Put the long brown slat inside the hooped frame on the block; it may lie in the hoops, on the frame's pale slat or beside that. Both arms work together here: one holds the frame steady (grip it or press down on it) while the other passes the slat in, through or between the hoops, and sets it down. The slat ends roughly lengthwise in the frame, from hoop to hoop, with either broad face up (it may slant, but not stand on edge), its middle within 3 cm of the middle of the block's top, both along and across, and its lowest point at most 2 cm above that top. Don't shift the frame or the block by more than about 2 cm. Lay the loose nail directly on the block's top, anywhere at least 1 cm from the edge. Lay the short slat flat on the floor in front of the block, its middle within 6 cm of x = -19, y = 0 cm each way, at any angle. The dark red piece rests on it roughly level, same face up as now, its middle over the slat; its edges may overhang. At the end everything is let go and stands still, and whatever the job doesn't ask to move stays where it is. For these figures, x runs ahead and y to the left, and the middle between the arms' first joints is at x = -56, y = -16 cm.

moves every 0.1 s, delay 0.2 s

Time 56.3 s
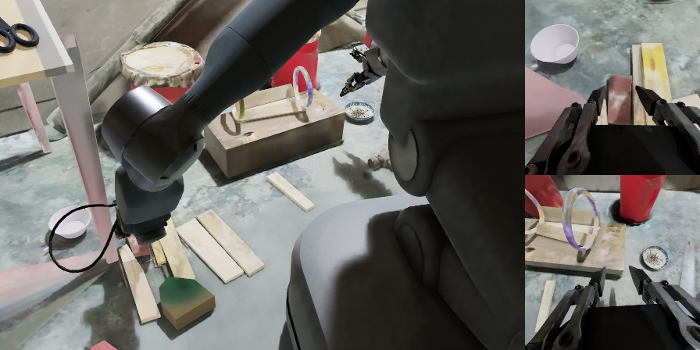C540 R564685571462579548578500562044e672590510 L422724467470576557588500547055e470591378

L501507501
L501509501
L500509502
L500507500
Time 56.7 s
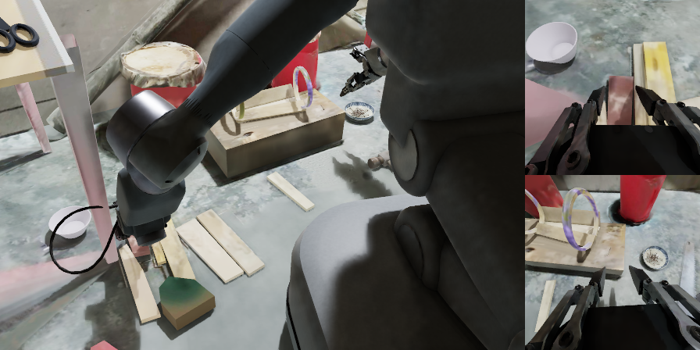C540 R564685571462579548578500562044e672590510 L421726468469576557588500547055e470594380

L501504499499500500460
L502503498499500500460
L503502498500500500460
L503502498500500500460
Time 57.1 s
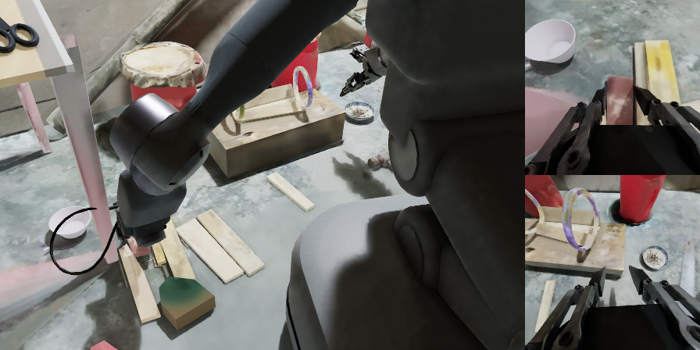C540 R564685571462579548578500562044e672590510 L420727468469576557588501547046e471595381

L503502498499500499460
L502502498
L502502498
L502502498
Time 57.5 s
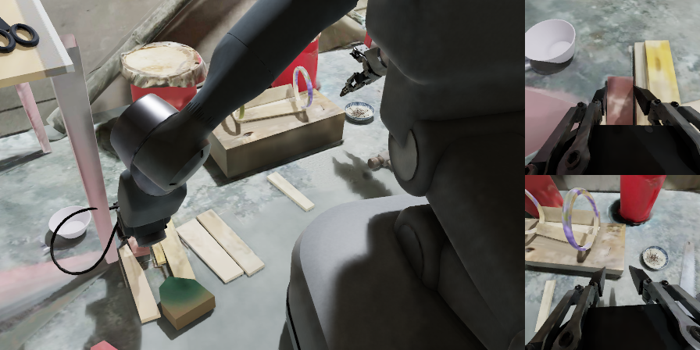C540 R564685571462579548578500562044e672590510 L420727469469576557588500547046e471595381

L502501498
L502501499
L501501499
L501501499
L501501499
L501501499
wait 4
L502491498
L504481497
L508472506
L512466518503501502490
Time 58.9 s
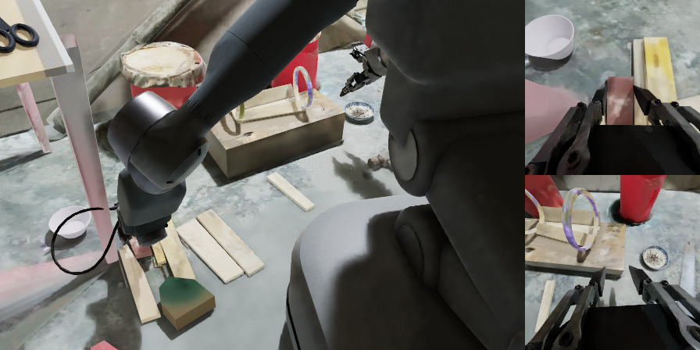C540 R564685571462579548578500562044e672590510 L423726465471578555588500547046e470592379

L516470521503501501490
L513476518
L504484514
L498491509
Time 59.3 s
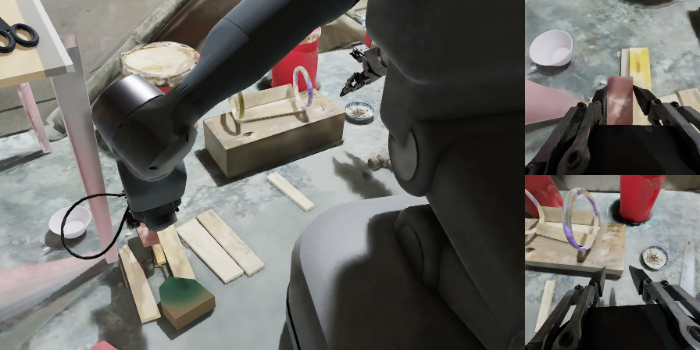C540 R564685571462579548578500562044e672590510 L429716469471578555588500547046e468585376

L494494506
L494494506
L494494506
L494494506
L495495505
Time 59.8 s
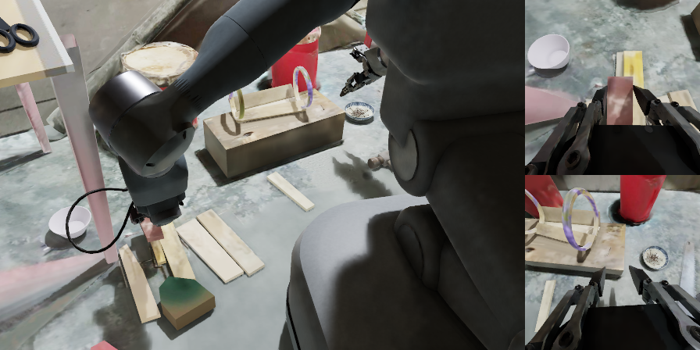C540 R564685571462579548578500562044e672590510 L430715470471578556588500547046e467584375

L497497504
L499498502
L499499502
hold
